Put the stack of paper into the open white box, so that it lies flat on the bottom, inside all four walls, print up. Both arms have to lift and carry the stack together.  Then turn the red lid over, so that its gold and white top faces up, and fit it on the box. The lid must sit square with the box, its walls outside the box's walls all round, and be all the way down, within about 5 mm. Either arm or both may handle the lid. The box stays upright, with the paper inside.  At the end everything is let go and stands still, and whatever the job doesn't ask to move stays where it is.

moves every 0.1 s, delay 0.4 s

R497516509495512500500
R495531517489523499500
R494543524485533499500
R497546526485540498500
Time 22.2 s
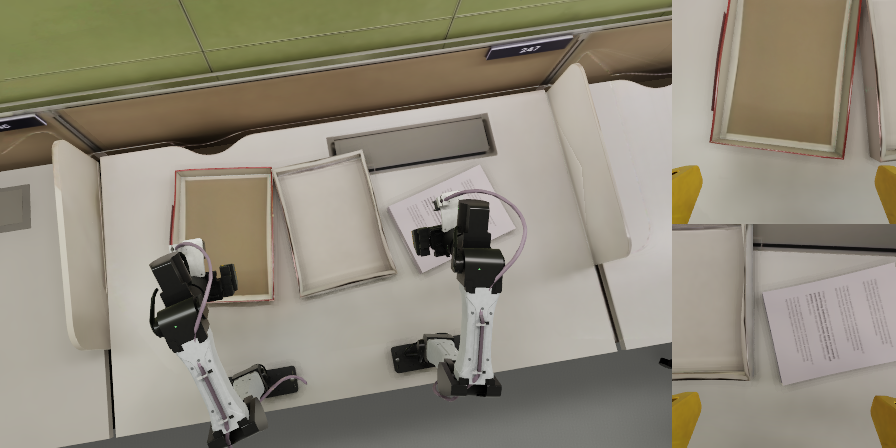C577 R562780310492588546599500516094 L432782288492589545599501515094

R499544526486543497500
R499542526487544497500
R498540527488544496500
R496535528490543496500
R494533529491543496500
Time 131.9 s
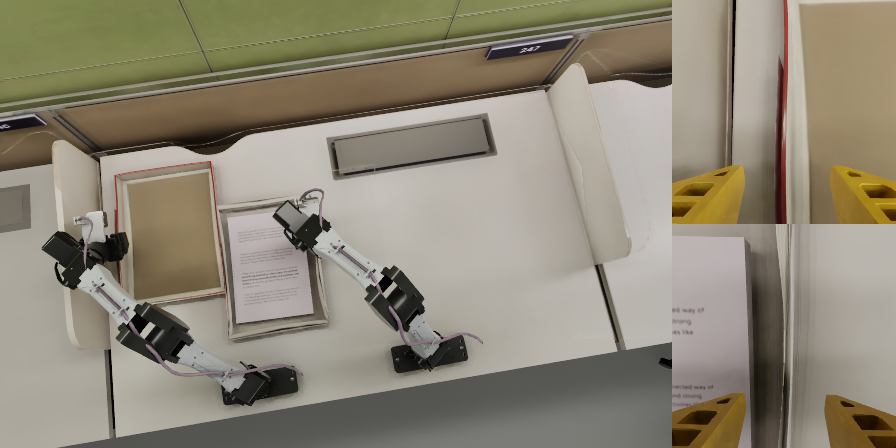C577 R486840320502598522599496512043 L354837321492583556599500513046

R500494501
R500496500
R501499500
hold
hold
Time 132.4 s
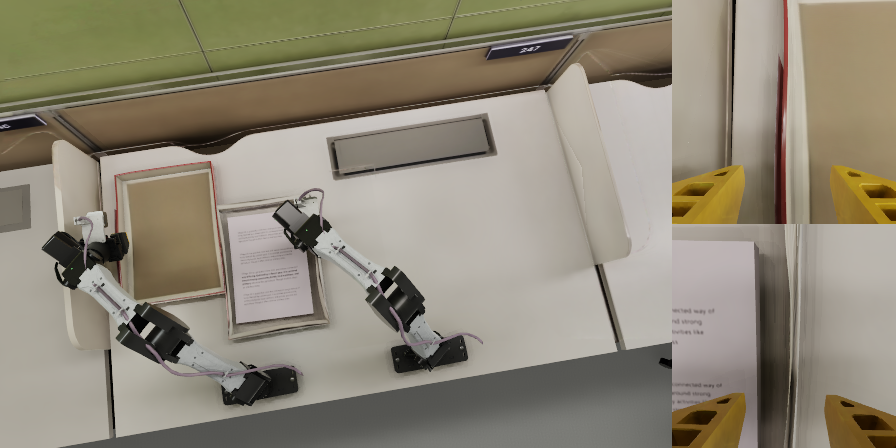C577 R486839320500597523599497512043 L354837321492583556599500514046

R503508500
R505516501
R506516500
R510522497498500496500
R509523498498500496500
R508524498498500496500
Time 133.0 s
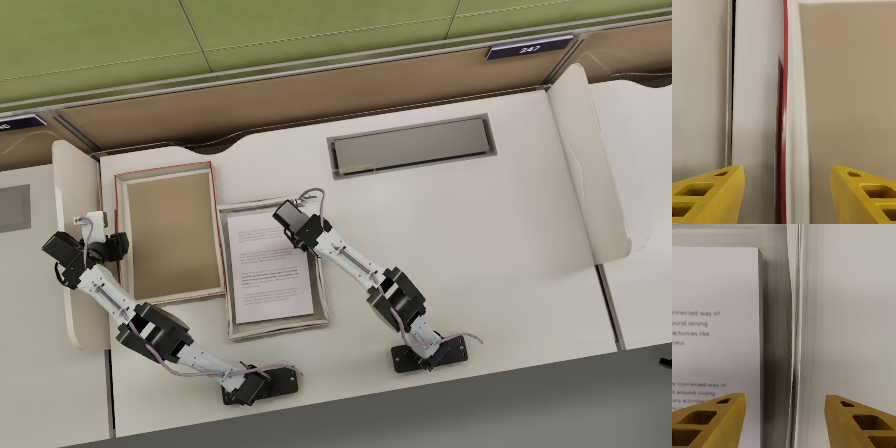C577 R485839321498597525599499512043 L354837321492583556599500514046

R509525497498500496500
R509526497497500496500
R510527497497500495500
R510527497497500495500
R510529497497500495500
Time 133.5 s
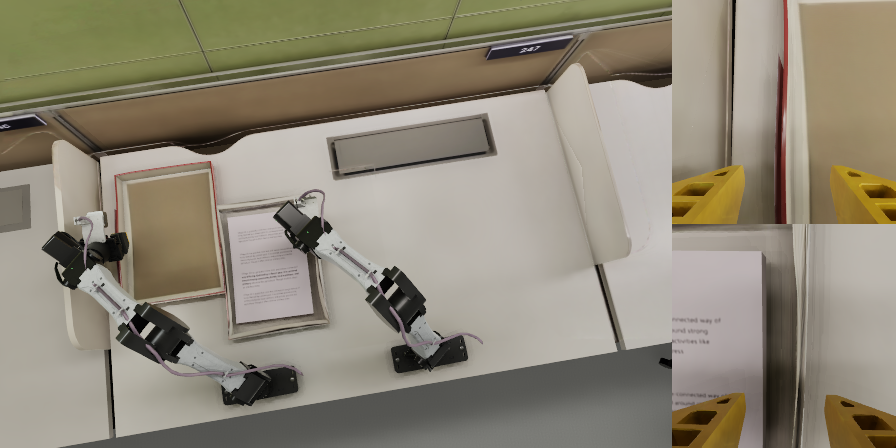C577 R485842321497597525599500512043 L354837321492583556599500514046

R511529496496500495500
R511526496496500494500
R511525496496500494500
R511525496496500494500
R511525496496500494500
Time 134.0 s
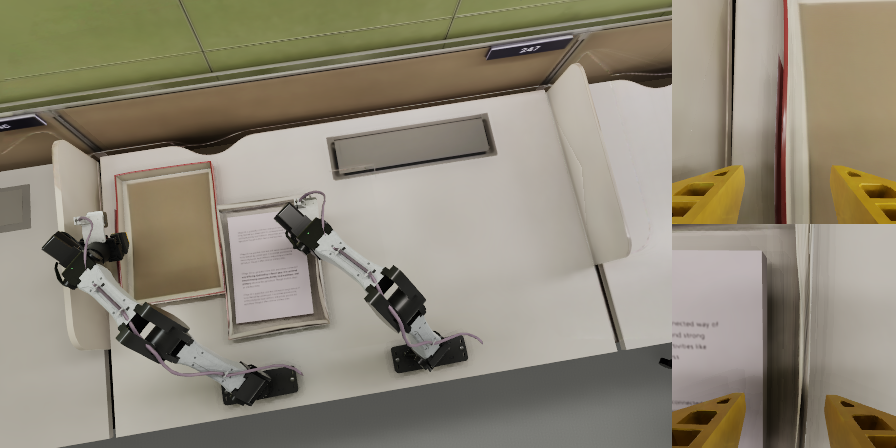C577 R484844321496596526599501512043 L354837321492583556599500514046

R511525496496500494500
R509522497497500495500
R506514499498500497500
R503505501
hold
hold
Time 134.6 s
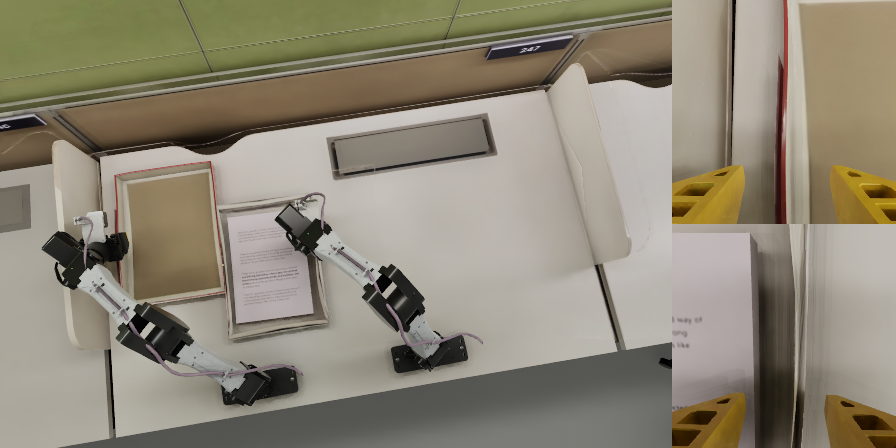C577 R486849320499597523599498512043 L354837321492583556599500514046

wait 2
R501500501500500500491
R501500501500500500491
R501500500500501500482
R501500500500501500482
R501500501500501500482
R501500500500501500486
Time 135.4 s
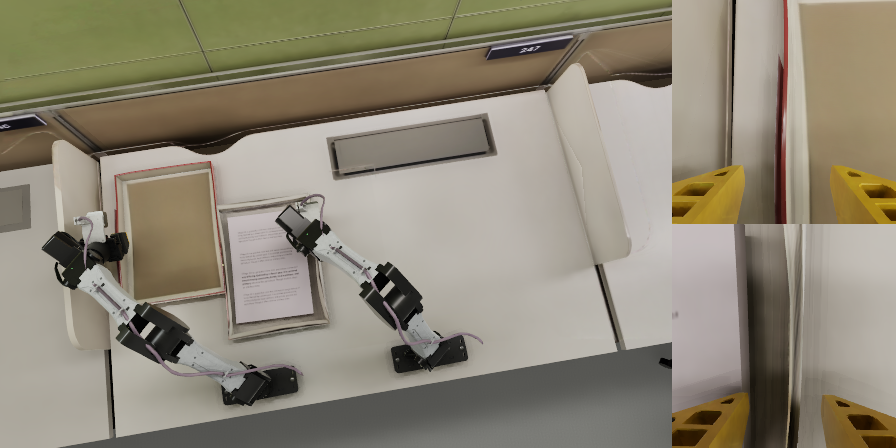C577 R486850319500597523599497513035 L354837321492583556599500514046

R500500500500501500489
R499500500500500500491
R499500500500500500495
R499500500500500500495
R503500502500500500495
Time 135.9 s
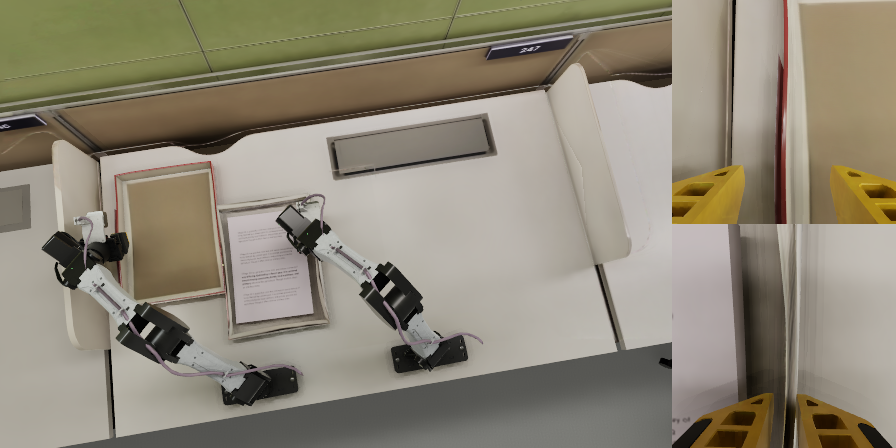C577 R487850320501597523599496512011 L354837321492583556599500514046

R506500505
R513500510
R520500516500499500490
R531500523500498500490
R541500530501497498490
R549500535501498497490
R553499537502498496490
R500500500500500500490
R500500500
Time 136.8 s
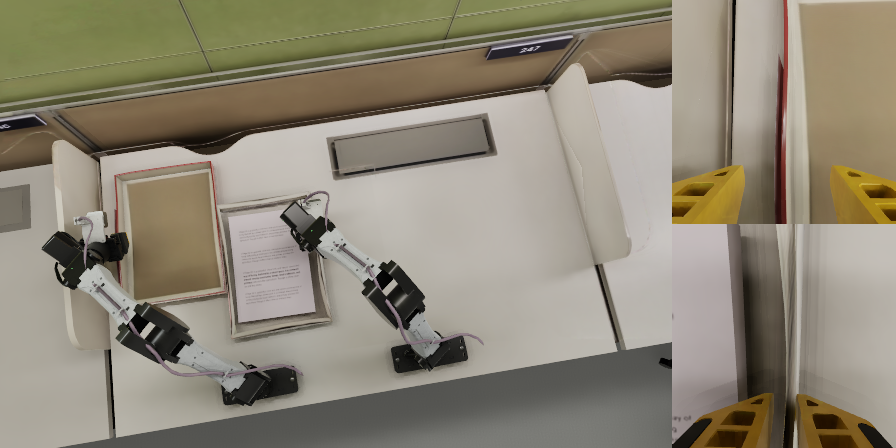C577 R490850323497598521599500515011 L354837321492583556599500514046

R496500497
R495499496
R495500496
R497496498
R499492499
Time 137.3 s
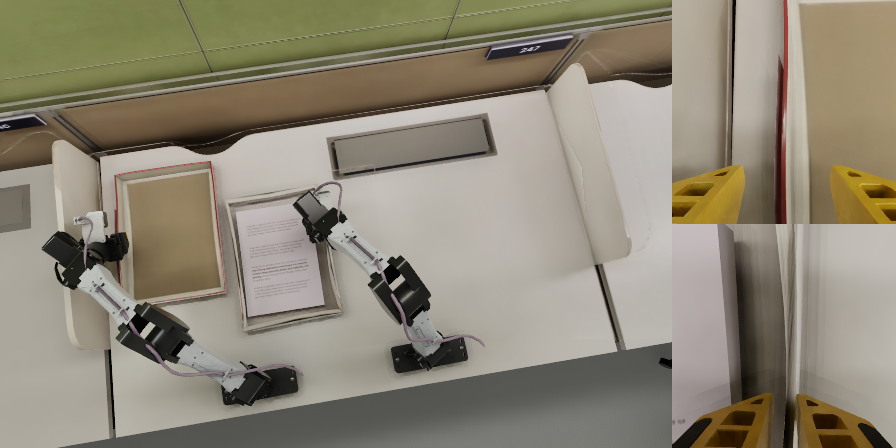C577 R494850326497598521599500516011 L354837321492583556599500514046

R503489502
R504486506
R506484507
R509482511
R511482515
R512482518503499503490
R512482519503499503490
R513483518503499503490
R513483518504499503490
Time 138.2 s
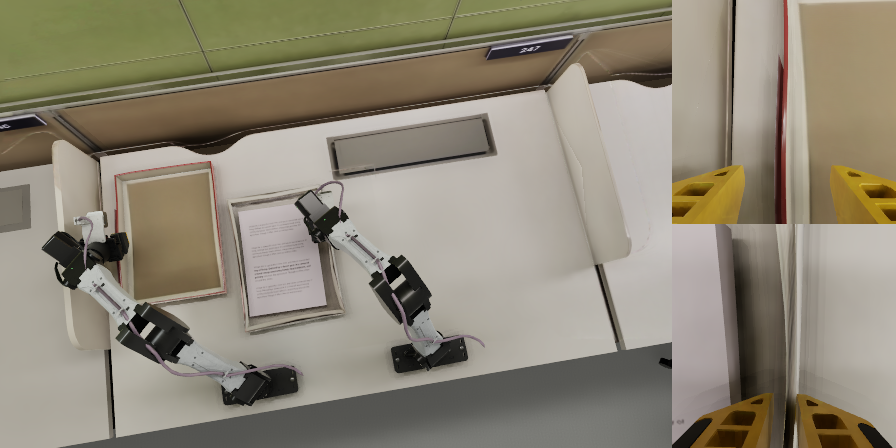C577 R497850326499598519599498515011 L354837321492583556599500514046

R513483519504498502490
R514483520504499502490
R514482520504499503490
R513482520504499503490
R513482520504498503490
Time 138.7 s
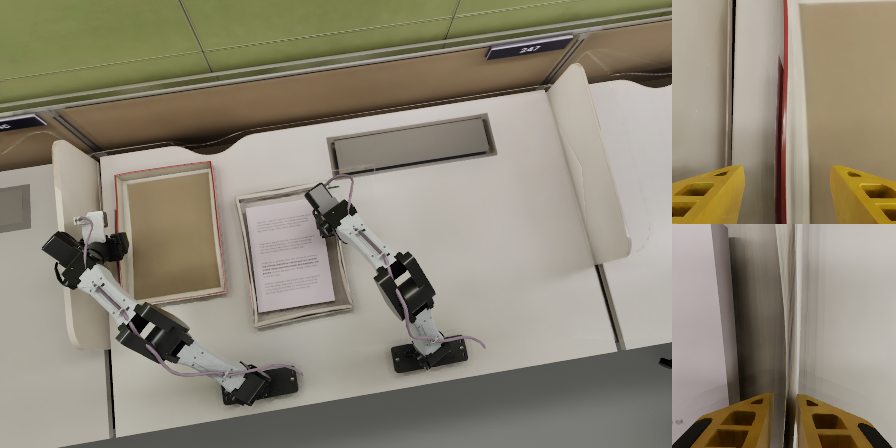C577 R503850330499598518599498516011 L354837321492583556599500514046

R515482521505499502490
R517482523505500502490
R520482525505501502490
R523482528506502502490
R526482530506504501490
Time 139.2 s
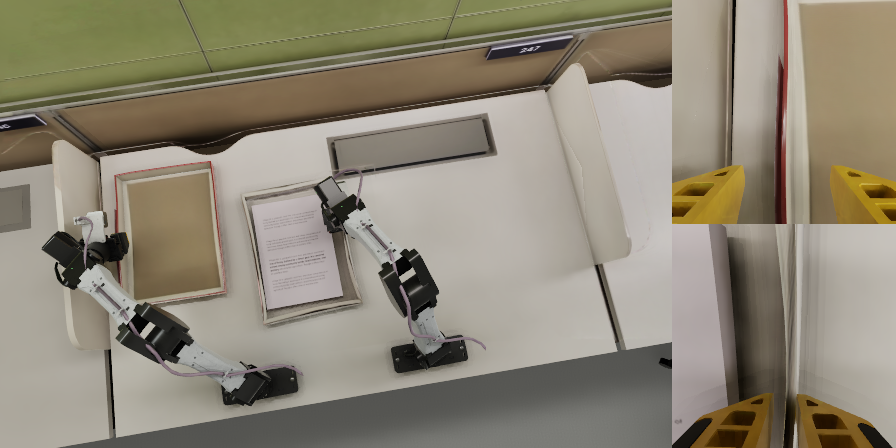C577 R507850333498599517598499519011 L354837321492583556599500514046

R528482531506506501490
R530482534507507500490
R533482536508509500490
R535482538508511499490
R538481540508512499490
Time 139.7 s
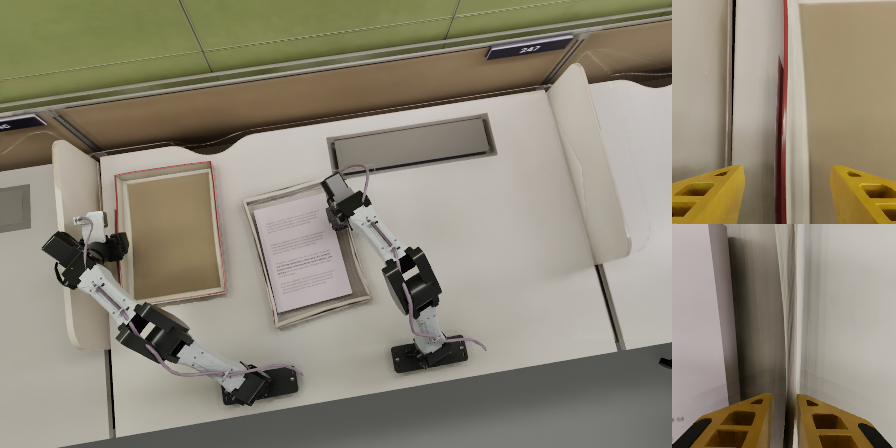C577 R509850334495599515596501527011 L354837321492583556599500514046

R541481542509513498490
R544481544509514497490
R546481546510516497490
R548481547511517496490
R548481547511519495490
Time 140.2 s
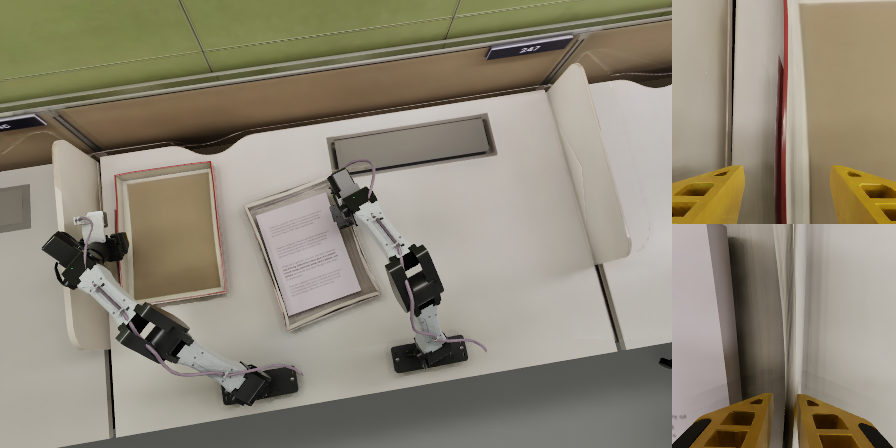C577 R511850335491599512594505534012 L354837321492583556599500514046

R549481547512520495490
R550481548512521494490
R552481549512521494490
R551481549513522494490
R551481549513522493490
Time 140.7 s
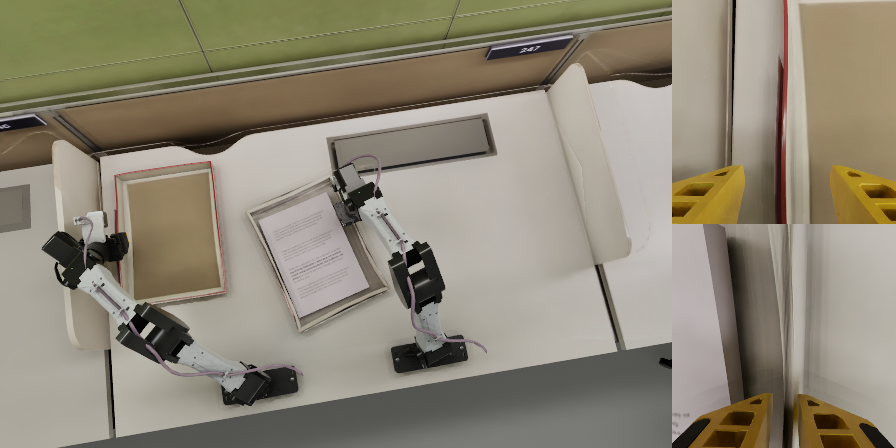C577 R513850337488599509592508539012 L354837321492583556599500514046

R551481548513523493490
R550481548513524493490
R550481548513524493490
R550481548513524492490
R550483548513524492490
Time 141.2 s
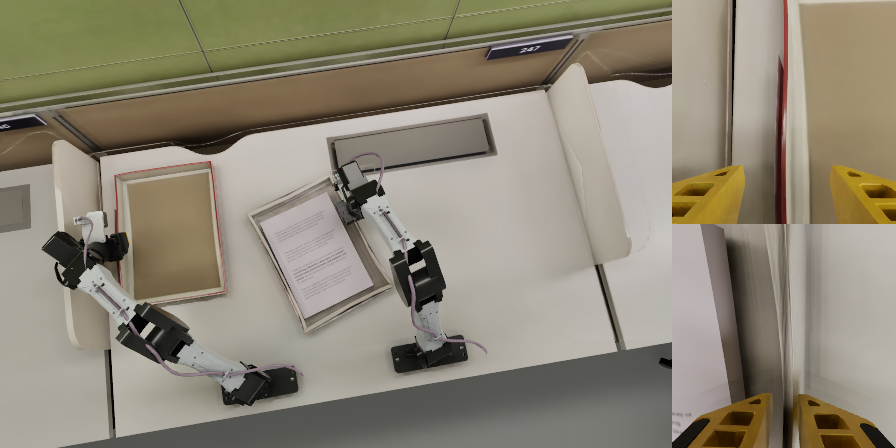C577 R514850337486599508591509541013 L354837321492583556599500514046

R550485548513524493490
R550485547513524493490
R550485547513524492490
R550485547513524492490
R550485547513524492490
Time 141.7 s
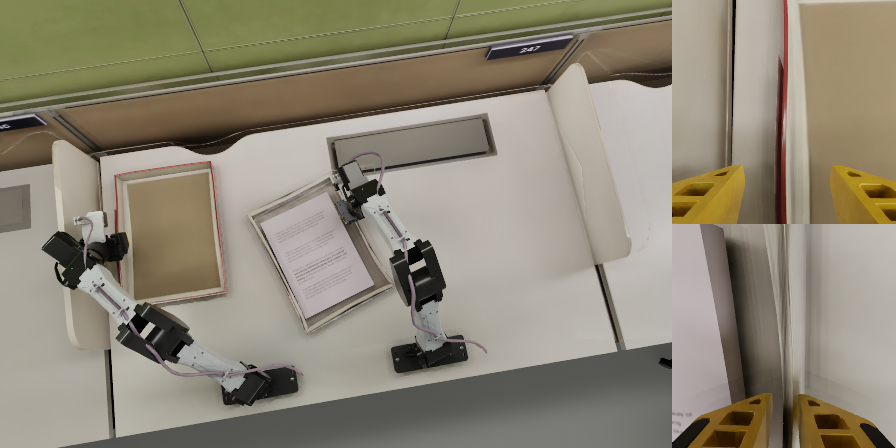C577 R514850337486599508591510541013 L354837321492583556599500514046

R550485547513524492490
R550485547513524492490
R550485547514524492490
R550485547513524492490
R550485547513524492490
R550485547513524492490
R550485547513524492490
R550485547514524492490
R550485547514524492490
R500500500500500500490
hold
R503499503
R503499504
R502493503504502498490
R501486502506501497490
R500480501509501495490
R500474501511501495490
R501469502511502496490
R501465503510503497490
R502464505509503499490
R501462507508503501490
R503462510508505502490
R505462512508506502490
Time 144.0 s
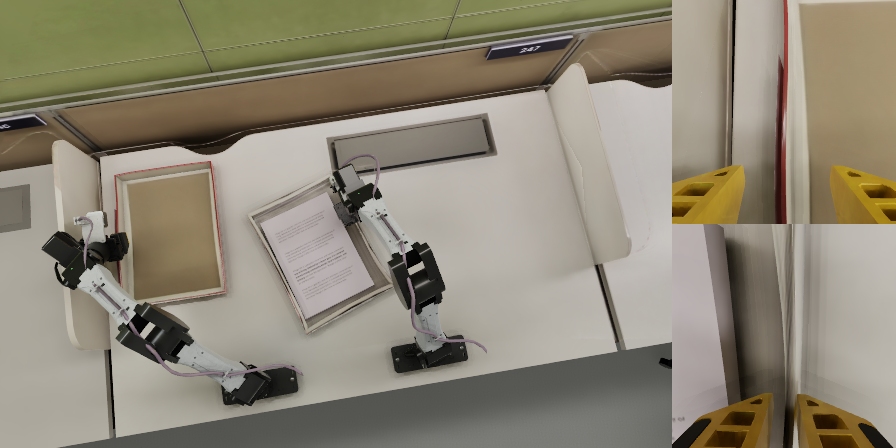C577 R514850337493599513590501544011 L354837321492583556599500514046

R509462516508508502490
R512462519508510502490
R516462524508512502490
R519462528509514502490
R523463532509516502490
R523466534509517503490
R512468531509513505490
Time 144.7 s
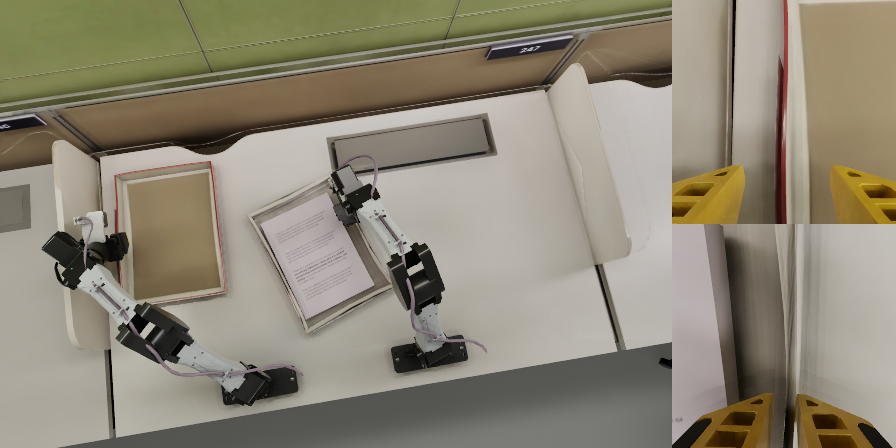C577 R514849337494599513590499544011 L354837321492583556599500514046

R504471528508511506490
R501473527508510507490
R503473528508511507490
R505473529508512507490
R506472530508513507490
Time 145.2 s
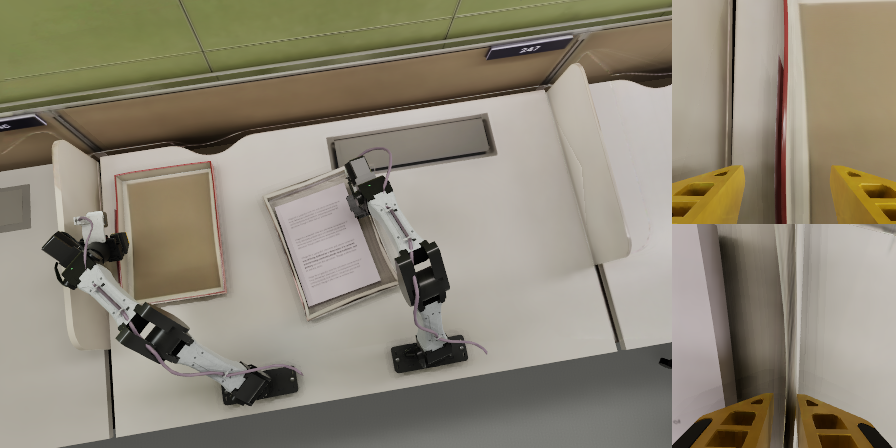C577 R525847342502599515595493532011 L354837321492583556599500514046

R506472529508513507490
R506472528508513506490
R504472527508512506490
R503472526508511506490
R501473523508510506490
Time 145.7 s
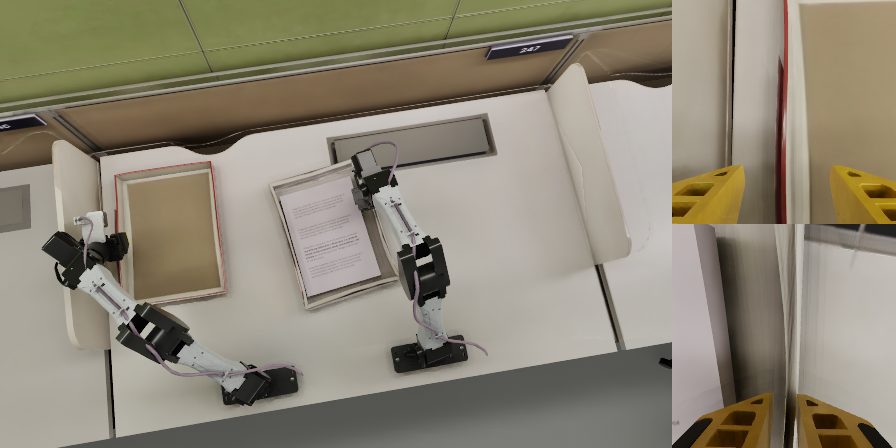C577 R528847347503599515597494525011 L354837321492583556599500514046

R500473521508509506490
R498473519508508506490
R497473518509508506490
R496478516509507506490
R496484513508506506490
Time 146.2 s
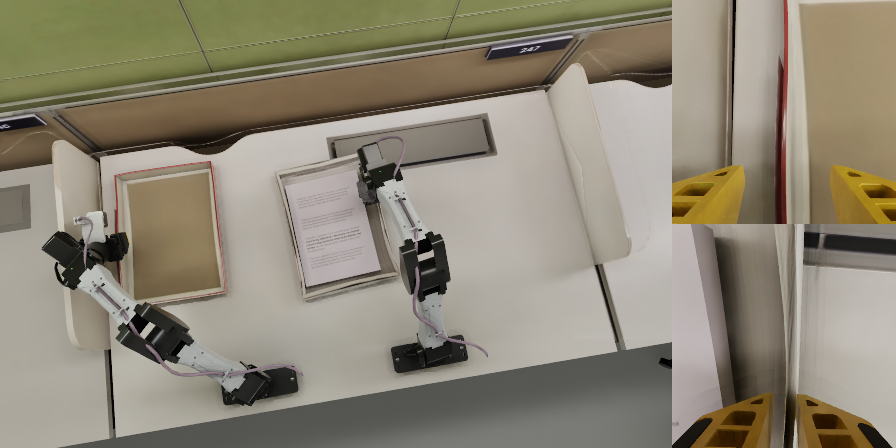C577 R531847350504599514598494519011 L354837321492583556599500514046

R495490509508504506490
R495494505507503506490
R495492502505503505490
R495492501505502503490
R494494499504501503490
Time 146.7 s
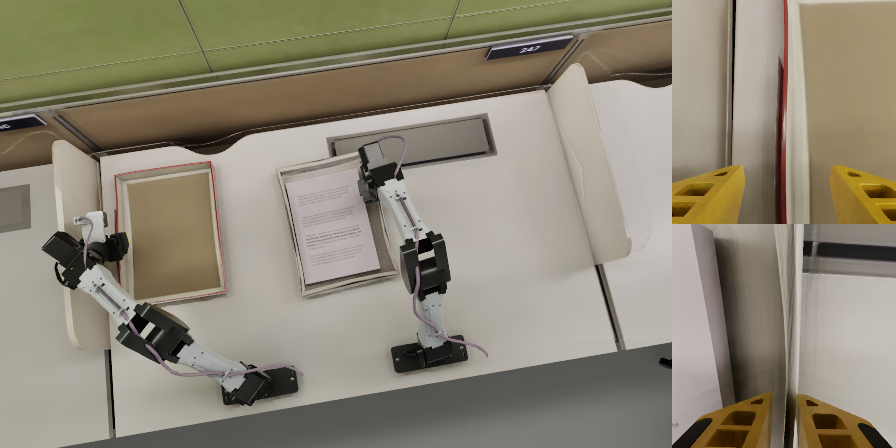C577 R531848352503599516598494518011 L354837321492583556599500514046

R494496498504501502490
R494496498503501502490
R494499497503501502490
R494502496502500502490
R494502496
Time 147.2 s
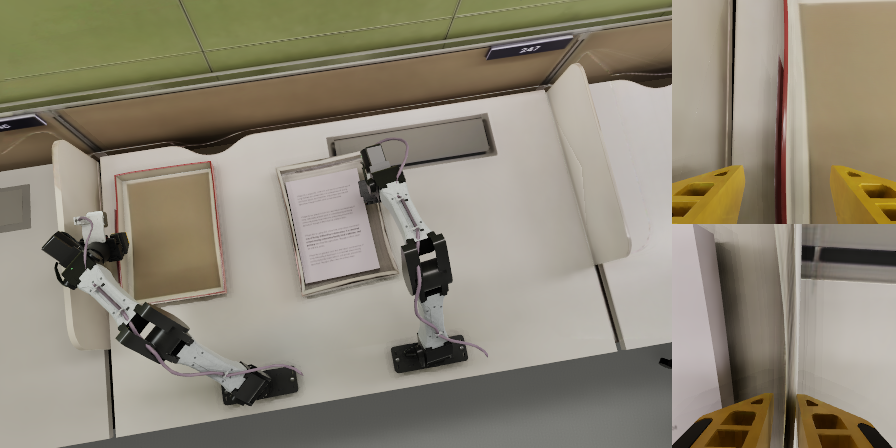C577 R531849352500598519598496518011 L354837321492583556599500514046

R495502496
R495502496
R495502496
R494502496
R494502496
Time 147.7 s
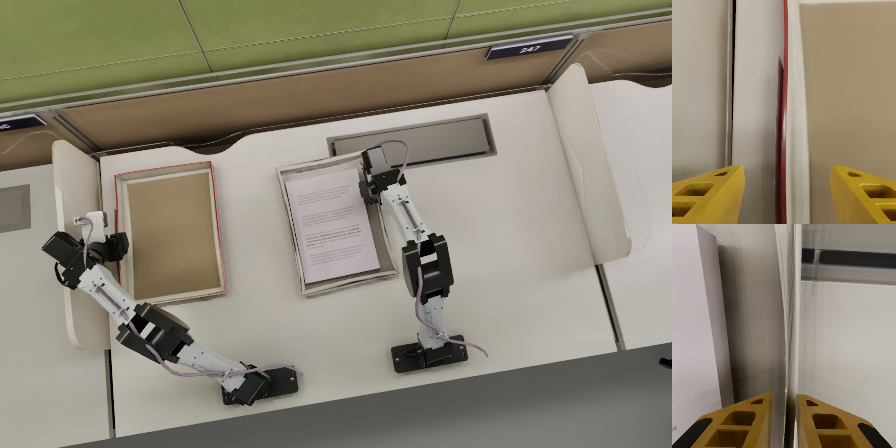C577 R531849352500598521598497518011 L354837321492583556599500514046

R496501496
R496502496
R496502497
R497501497
R497501497
R497501497
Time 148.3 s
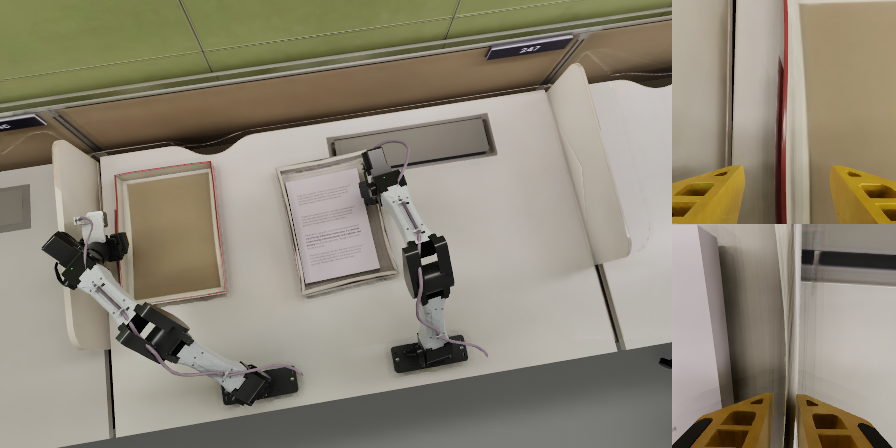C577 R531849352499598522598497518011 L354837321492583556599500514046

R497501497
R497501497
R497501497
R497501498
R498501498
R498501498
R498501498
R498501498
R498501498
R498501498
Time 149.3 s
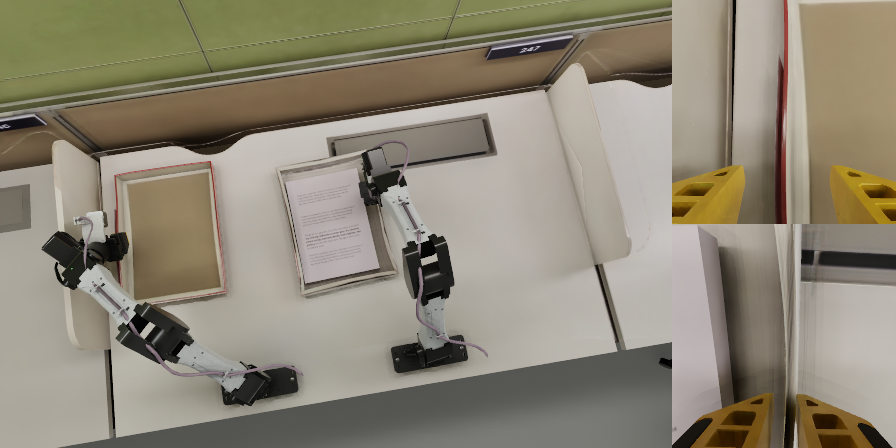C577 R531849352499597522598497517011 L354837321492583556599500514046

R498501498
R498501498
R498501498
R500501500499500500534
R502501502499500500534
R503501502500498500523
R507501504500496499500
R509490504500495498500
R509478505501494497500
R509461508502494498500
R506444516505494499500
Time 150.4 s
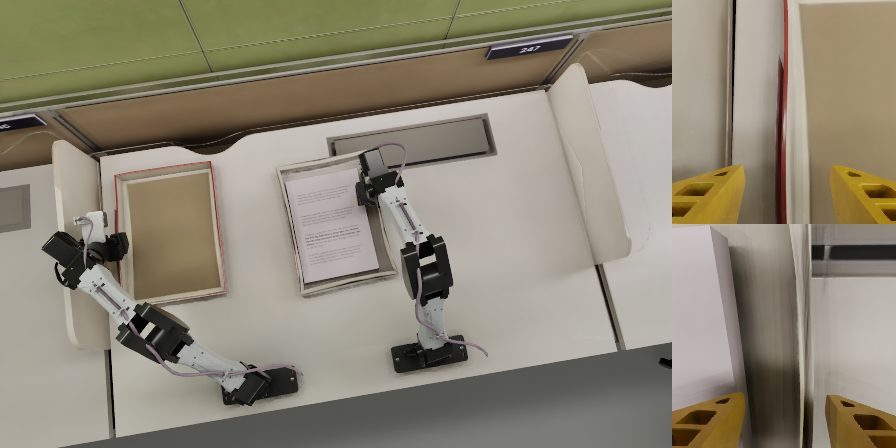C577 R529850351498598521599499512044 L354837321492583556599500514046

R495449514517484500500
R485460510528475501500
R480471495531467498507
R480478486530463494507
R482482487530463492507
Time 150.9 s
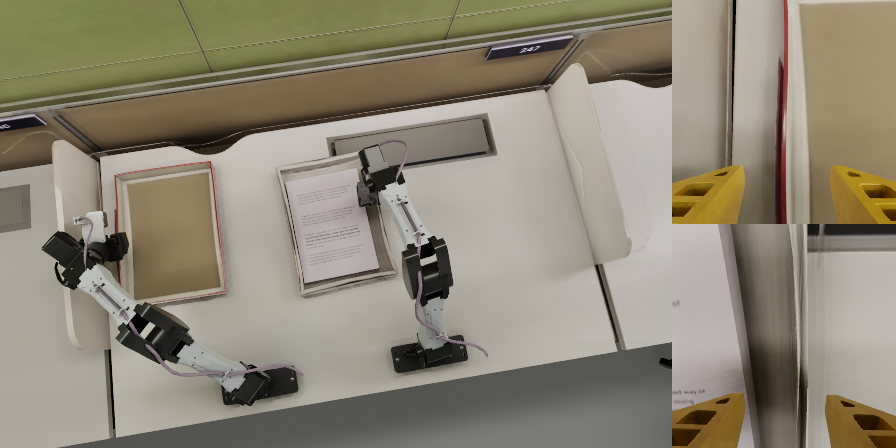C577 R527840351496597525599500515044 L354837321492583556599500514046

R483483488531463491500
R482483489532463490505
R480483488533463490500
R478483488533463490506
R477484487534464489500
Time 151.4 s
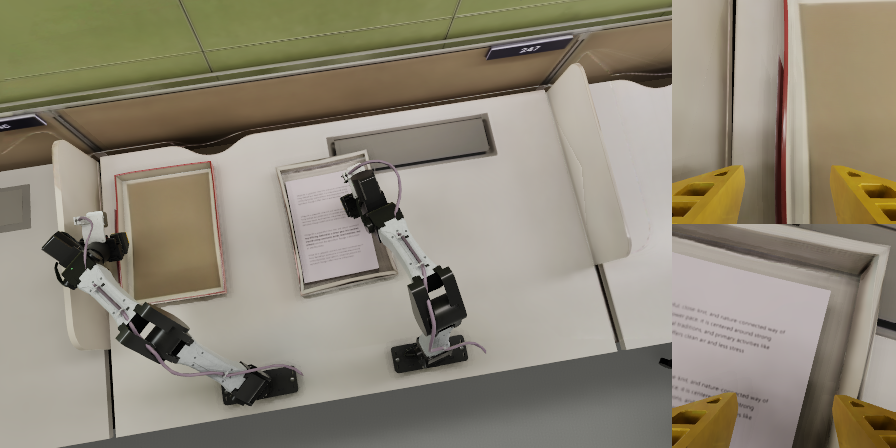C577 R516836347478579557589492546054 L354837321492583556599500514046

R476485487535464489506
R475485486536465490500
R474486486537465490505
R473491486537466490500
R472499485536466489505
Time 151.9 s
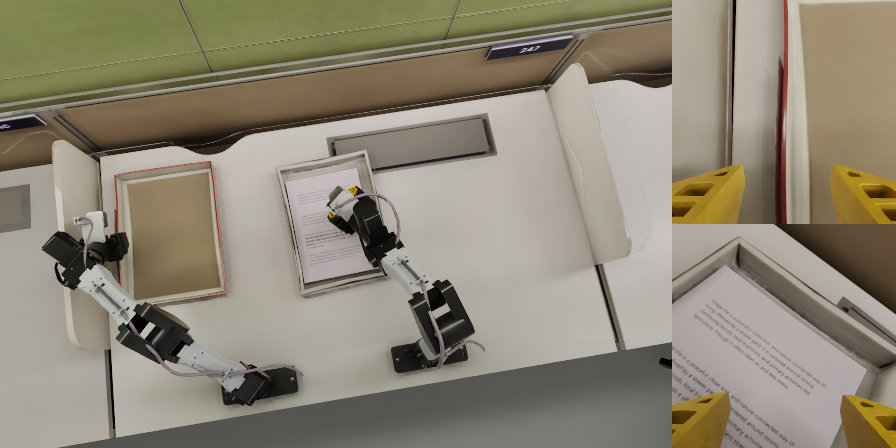C577 R504832341448547571562465570063 L354837321492583556599500514046

R472503484536467489500
R472500483537467490506 L500510500
R471498483538467491500 L500520500
R470496484540468493506 L502530499
R469489487543468496500 L503535498
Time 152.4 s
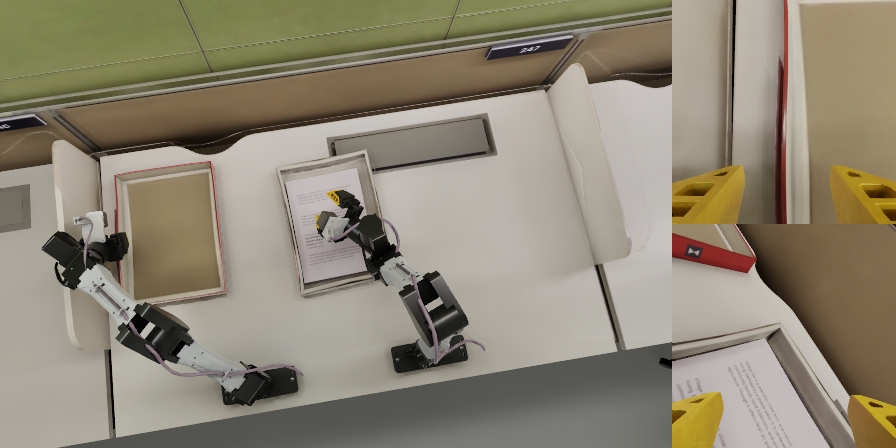C577 R493827337423519561537437568070 L354837321492583556599500514046

R469487488544468498505 L504537498498500498500
R470487487544468499500 L504539498498499497500
R471488487545468500506 L505540497497499496500
R472487486546468501500 L505540497497500496500
R483491492536478501500 L505536497496500495500
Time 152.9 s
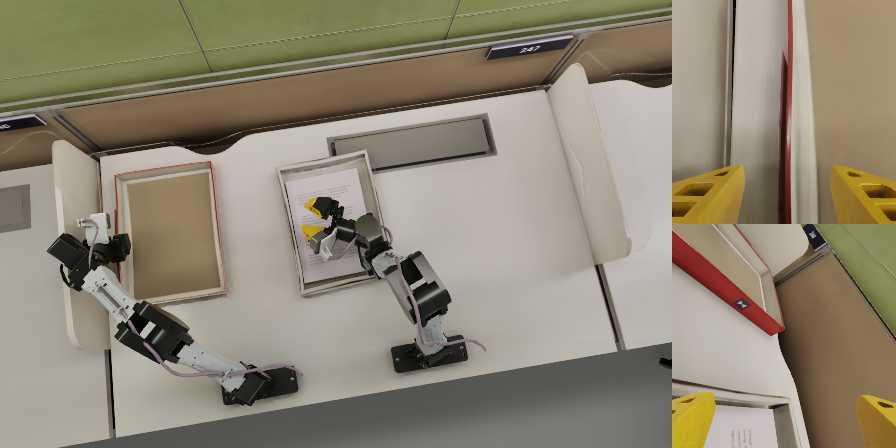C577 R481827330404503528511413549079 L353843322489581558599503514046

R493494498527488502500 L506534496496499495500
R500497504519496502500 L506531496496500495500
R501499509514499502500 L506528496496500495500
R501499511512501502500 L505526497496500495500
R501499513512502502500 L505526497496500495500
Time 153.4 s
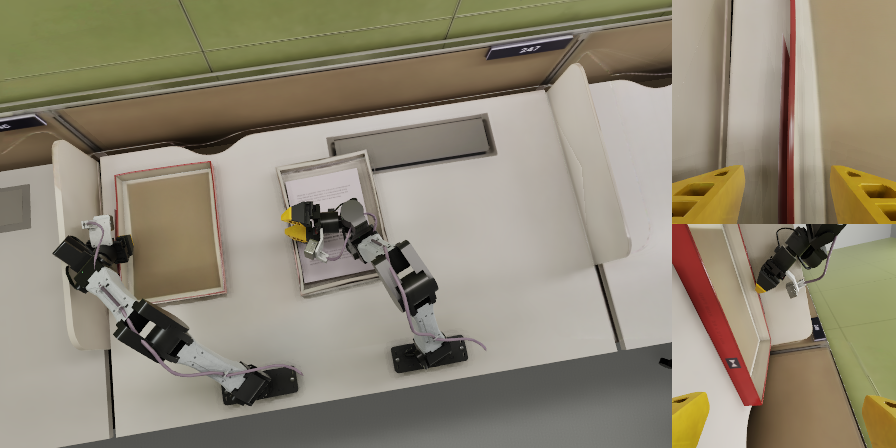C577 R470823325400498492500402518085 L352848322488580559599504514046

R502498511510502502500 L504523498497499496500
R503498510509502501500 L503513498498500498500
R502499506506502501500 L503512498498500497500
R503499505504502500500 L503512498498500497500
R503500504 L503512499
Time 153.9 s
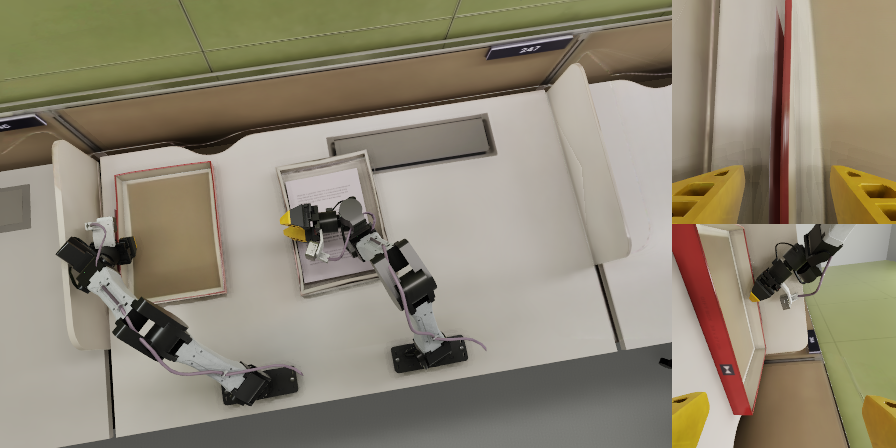C577 R469823325401498489501401511085 L353851321490581557599503513046

R502500504 L503512499
R502500503 L502511499
R501499501 L502511498
L502510497
L502510496
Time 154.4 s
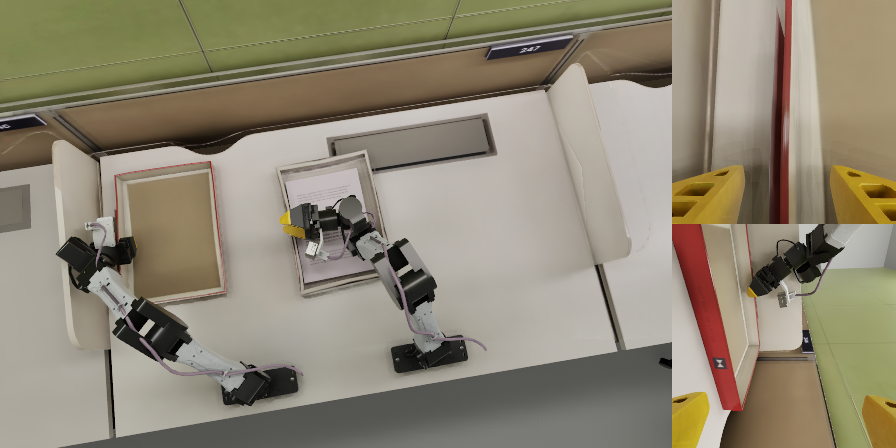C577 R470823326401498490502400505085 L353851321490581557599503513046

L502509496
L502509496
L502509496
L502509496
L502509496
